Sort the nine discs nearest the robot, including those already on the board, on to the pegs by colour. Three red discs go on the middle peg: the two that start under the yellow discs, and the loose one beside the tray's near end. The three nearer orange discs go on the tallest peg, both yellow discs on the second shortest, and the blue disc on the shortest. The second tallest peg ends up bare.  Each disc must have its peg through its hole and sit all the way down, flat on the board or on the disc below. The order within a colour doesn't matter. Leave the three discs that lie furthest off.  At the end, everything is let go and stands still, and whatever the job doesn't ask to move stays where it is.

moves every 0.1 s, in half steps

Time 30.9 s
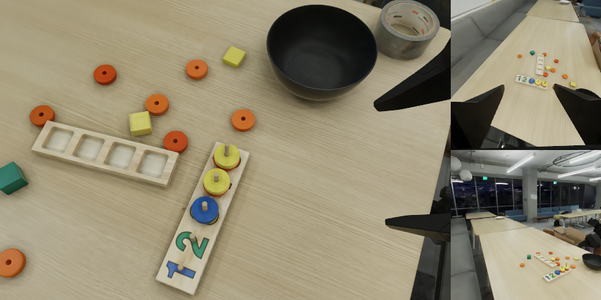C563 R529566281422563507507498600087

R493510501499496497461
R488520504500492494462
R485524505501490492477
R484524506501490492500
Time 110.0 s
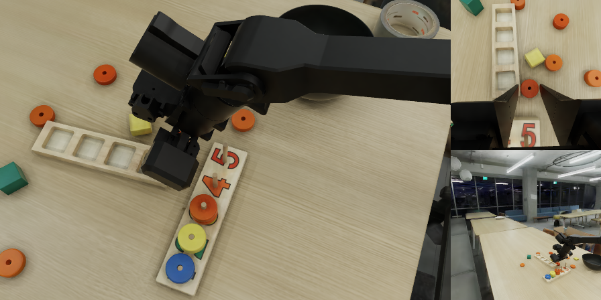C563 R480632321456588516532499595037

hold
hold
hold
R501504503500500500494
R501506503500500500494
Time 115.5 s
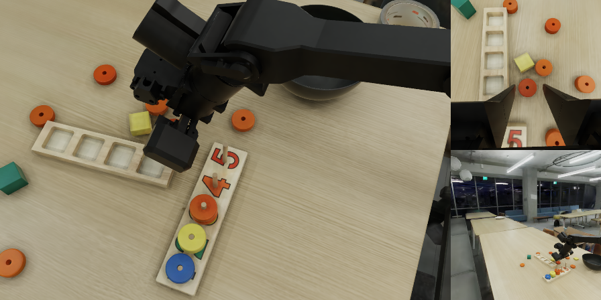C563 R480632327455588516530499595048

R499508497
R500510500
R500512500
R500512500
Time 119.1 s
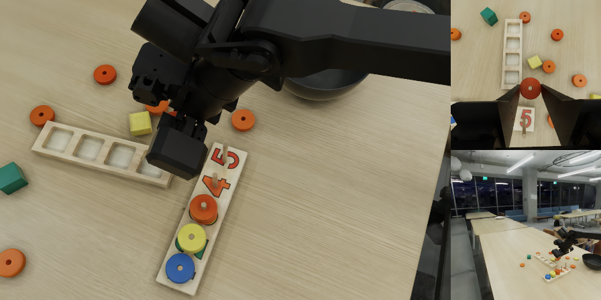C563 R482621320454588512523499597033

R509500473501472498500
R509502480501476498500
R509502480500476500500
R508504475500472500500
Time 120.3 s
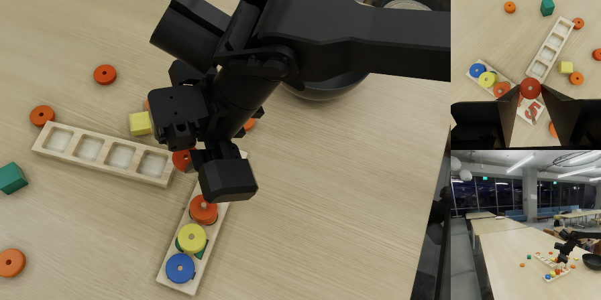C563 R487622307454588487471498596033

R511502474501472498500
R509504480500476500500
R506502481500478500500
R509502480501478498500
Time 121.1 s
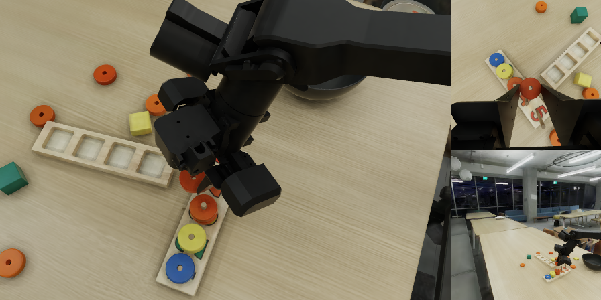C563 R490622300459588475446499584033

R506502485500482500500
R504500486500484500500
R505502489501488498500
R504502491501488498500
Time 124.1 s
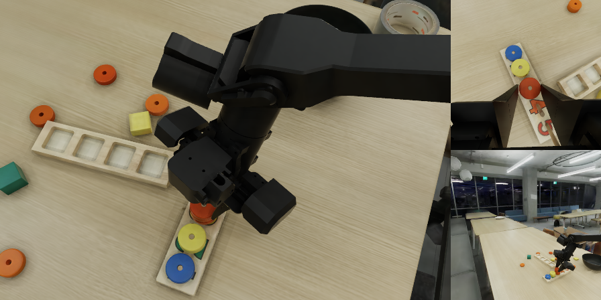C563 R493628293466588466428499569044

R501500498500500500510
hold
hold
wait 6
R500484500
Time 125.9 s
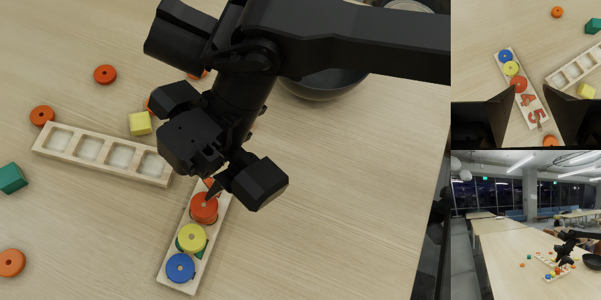C563 R490622299464588469433499574048

R491504520500510500500
R489504521499510502500
R487502525499512502500
R487506525497514501500
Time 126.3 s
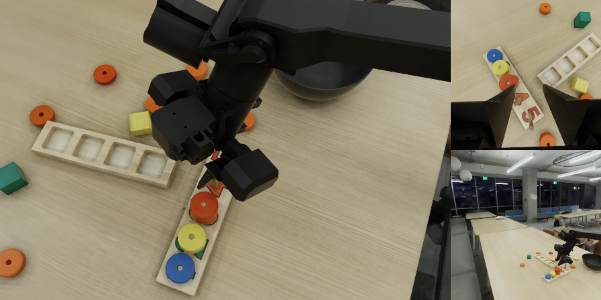C563 R488623304461587471439499579048

R487504527497514503500
R487504527498514504500
R489504526499512502500
R487502525498512504500
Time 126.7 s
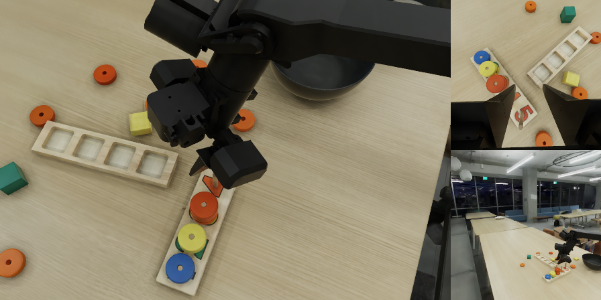C563 R486624309457586474447499585048

R488504530498514504500
R486506529498514504500
R487504527498514504500
R487504527498514506500
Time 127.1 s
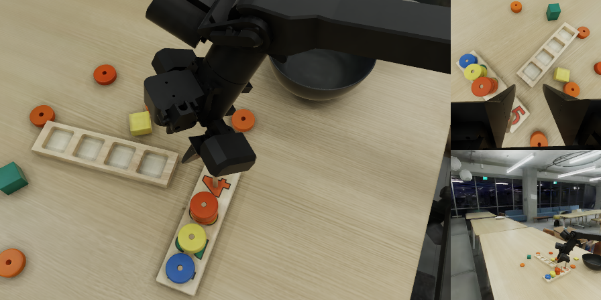C563 R483625314452585478455498589048

R490502524498512506500
R489506526497510503500
R487506525496512505500
R487504527498514506500
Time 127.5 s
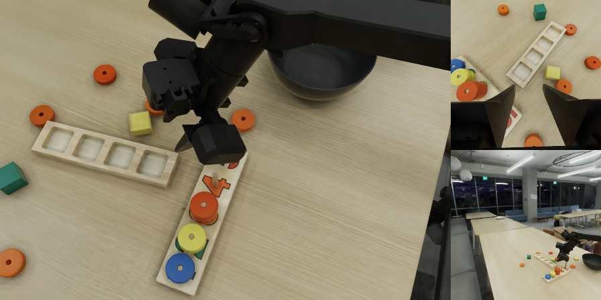C563 R481626319448583480463499593048

R488504528498514506500
R488504528498512506500
R489502521498510506500
R489504521498510506500
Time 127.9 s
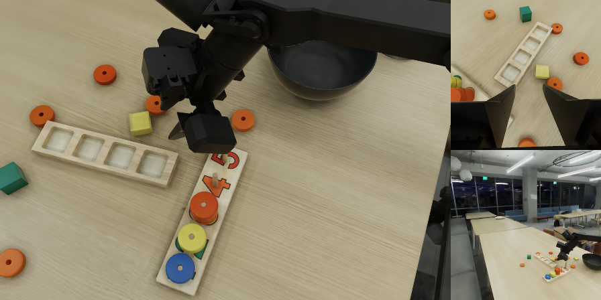C563 R479627325444581484471499596048

R488504523499512508500
R489506526499512508500
R490504524498512506500
R491502522498510506500
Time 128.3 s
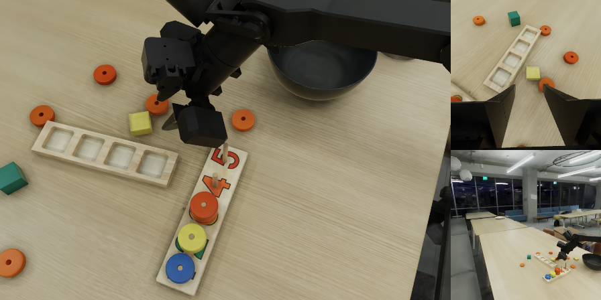C563 R477628329439578488479498598048

R491504520498510506500
R495504513498506504500
R495502511498506504500
R495502513500506504500
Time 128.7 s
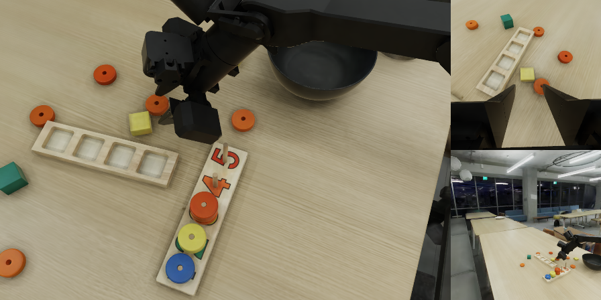C563 R475628331436577490483499599048

R493502512500504504500
R495502513499504502500
R495500513501504503500
R495500511500504504500
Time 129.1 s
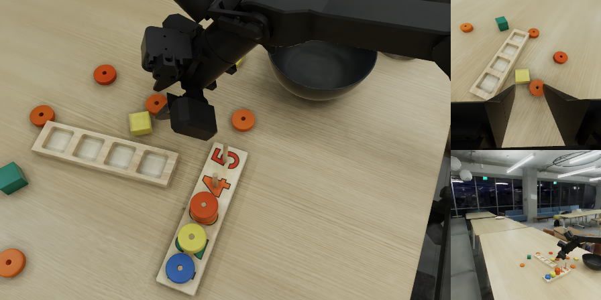C563 R474629334434575492486499599048

R496504509
R497502507499504502500
R497500507
R497502507499504502500
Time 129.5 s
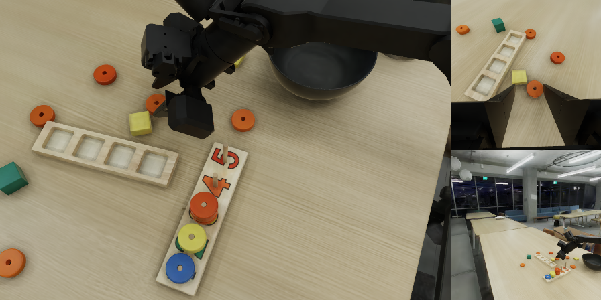C563 R473629335433574493489499599048

R496500509
R496502509498504504500
R495500511
R496504509499504502500
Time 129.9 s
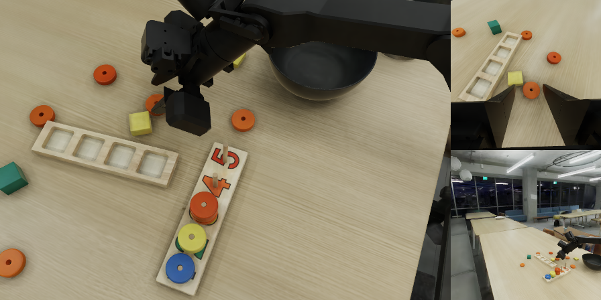C563 R473630337431573495491499600048

R496500509501504503500
R497500507
R498502504
hold
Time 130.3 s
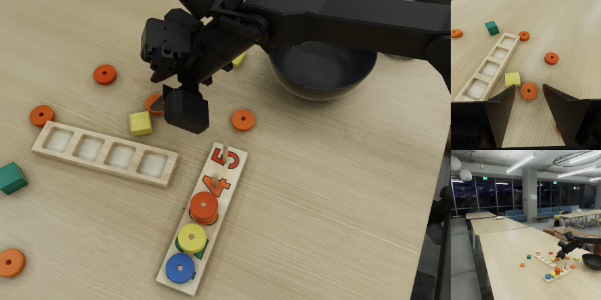C563 R472630338431572496493498600048

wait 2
R500504500
R500510500
R500512500
R499510502
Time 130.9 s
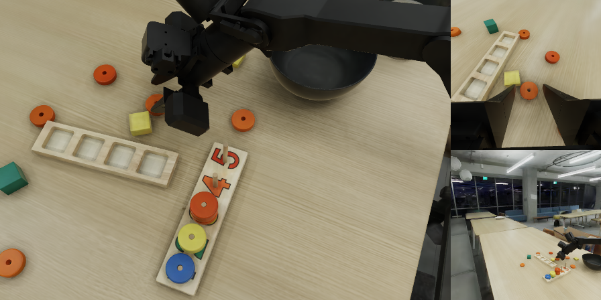C563 R472631339431572496493498600048

R499510502
R500510500
R499510497
R500510500
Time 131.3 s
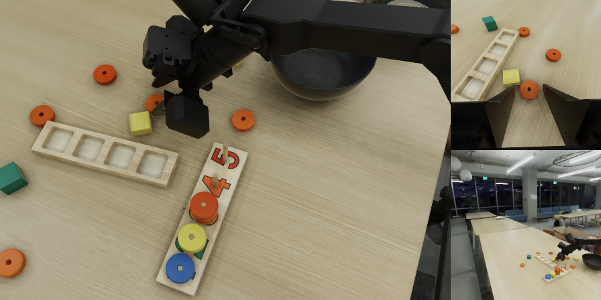C563 R472633339431572496493498600048

R500510500
R499510502
R500510500
R500506500
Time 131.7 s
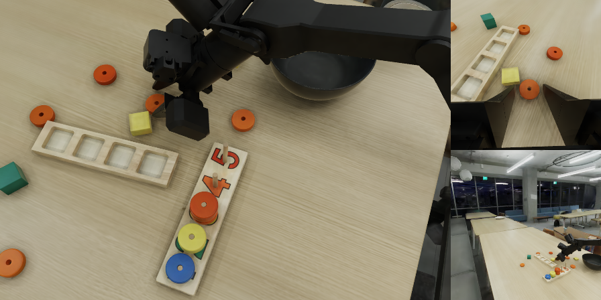C563 R472635339431572496493498600048

R500508500
R500508500
R500506500500500500494
R500504500498500499494
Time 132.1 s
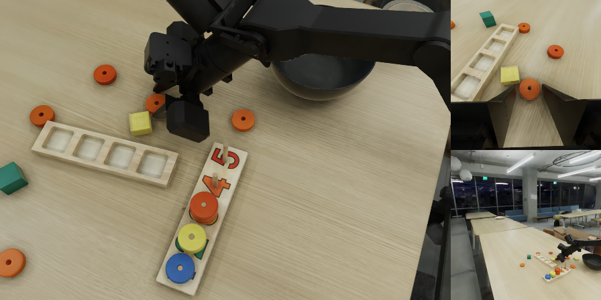C563 R472636339431572496493498600042

R500502500500500500489
R499500502500500500489
R500500500500500500489
R500498500500500500489
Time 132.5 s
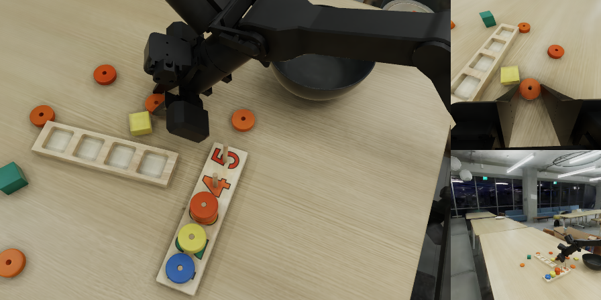C563 R472636339431572496493499600033

R500500500500500500489
R500502500500500500489
R500500500500500500494
R502500501500500500494
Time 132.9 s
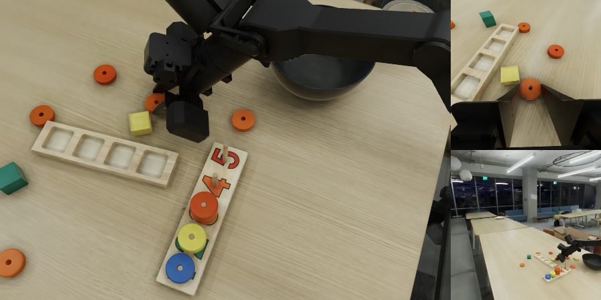C563 R472636339431572496493498600032

R500498500500500500494
R500500500500500500505
hold
hold
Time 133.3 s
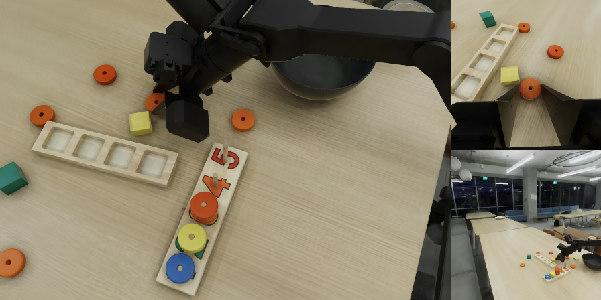C563 R472636339431572496493498600033

hold
R501486498
R501470498
R503460499
R503458497
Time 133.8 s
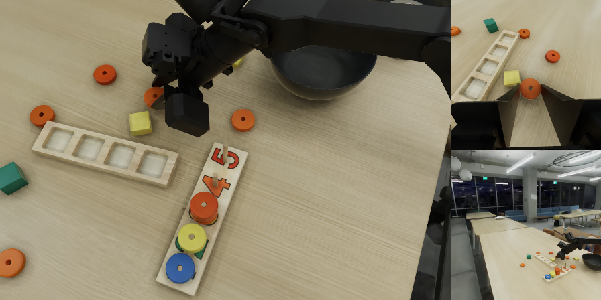C563 R472631338431572496493498600033

R510466491
R516470487
R518478484500498500500
R519484482
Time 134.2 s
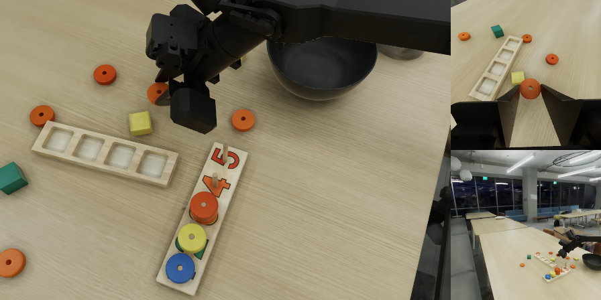C563 R475625336431572496493499600033

R515488485
R515490485500496500500
R520492484
R520494483
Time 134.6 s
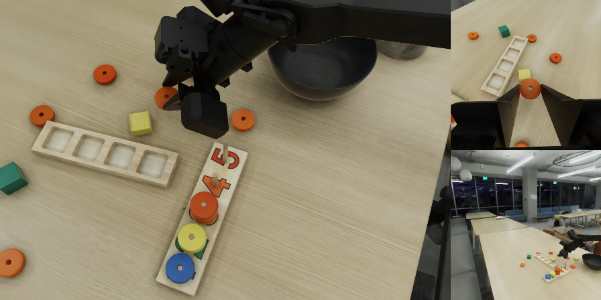C563 R479623332431572494490499600033

R521494481500498500500
R519494480
R521492481500498500500
R521494481
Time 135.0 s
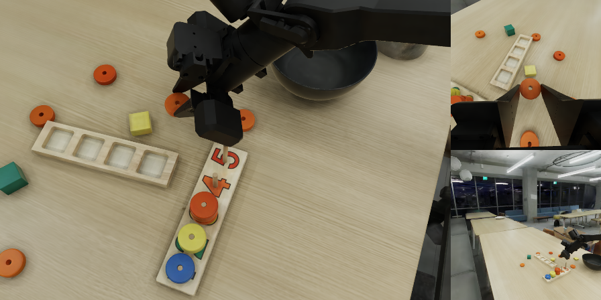C563 R483622329431572493490499599033

R521496481500496500500
R522496479
R522494479
R514496486
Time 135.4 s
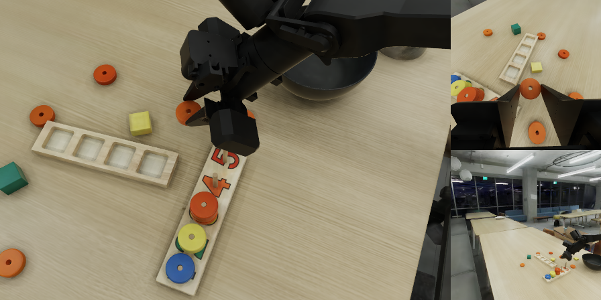C563 R487621324431572492487499599033

R514496488500498500500
R520496484
R521494481500496500500
R519494482
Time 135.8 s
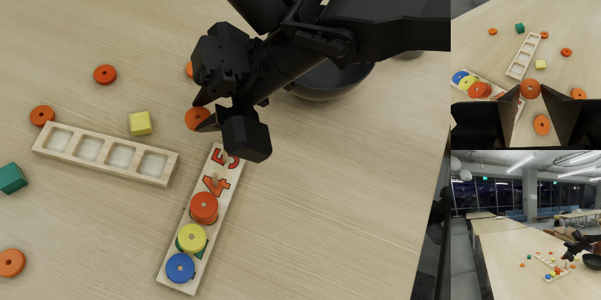C563 R491620321431572491486499599033

R518492484
R518496484500498500500
R515496485
R512496488
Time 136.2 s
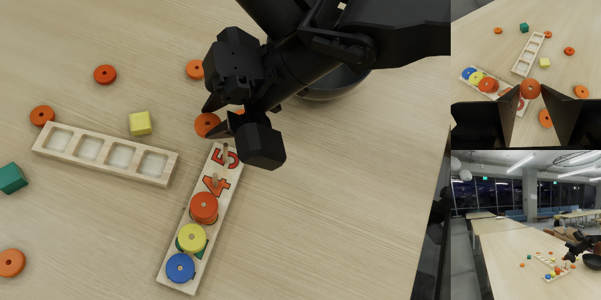C563 R494619318431572490485499599033

R512496488500498500500
R508496492
R507496494
R508498492
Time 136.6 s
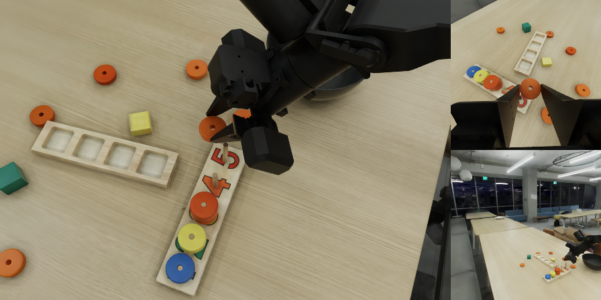C563 R496618317432572490484499599033

R510500491
R508498492500498500500
R507498494
R507498494
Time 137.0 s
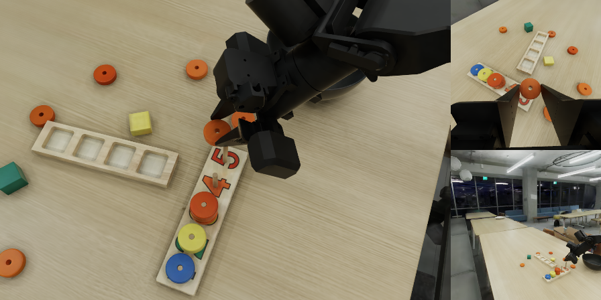C563 R497618315432572489483499599033

R507498494
R507498494
R505498493
R504502495
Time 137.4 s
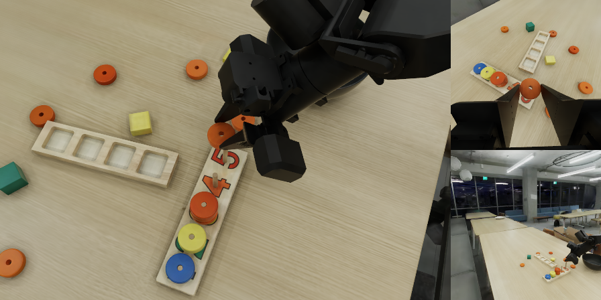C563 R498617314432572489483499599033

R504504495
R506508496
R505506498
R503506497
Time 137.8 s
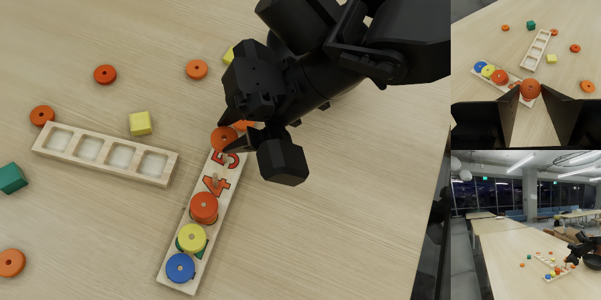C563 R499619313432572489483499599033

R503506497
hold
hold
hold
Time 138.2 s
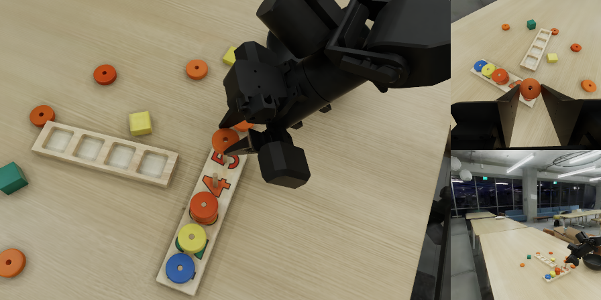C563 R500619313432572489483499599033

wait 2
R500502500
R500506500
R501510498
R501510498
